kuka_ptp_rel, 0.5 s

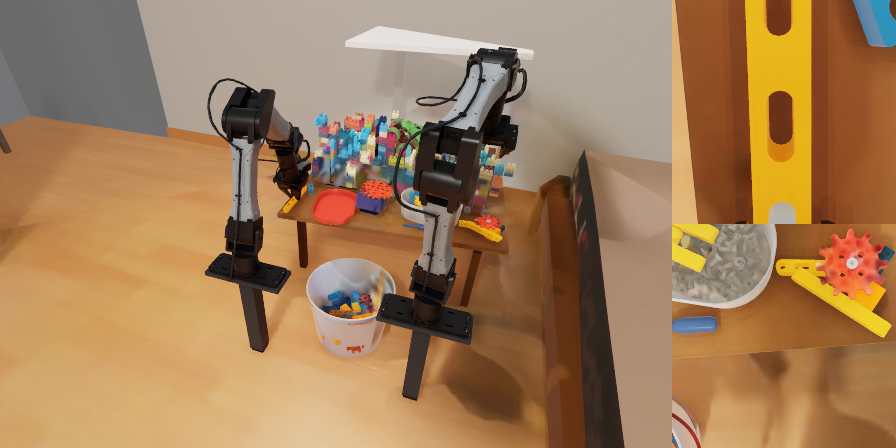R joints -12 77 98 -83 -5 -11, 279 -273 603, 47 0 -88, 0 -100 0, 98. L joints 6 108 65 -33 2 7, 379 266 311, 25 -1 -97, -1 -100 1, 21. Camera -661 -246 998, 77 27 -57, 33 -94 0

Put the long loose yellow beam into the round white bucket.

L: PTP_REL {A1 -1.05, A2 -3.04, A3 4.99, A4 -8.09, A5 0.22, A6 1.24}
L: GRIP(0.0)
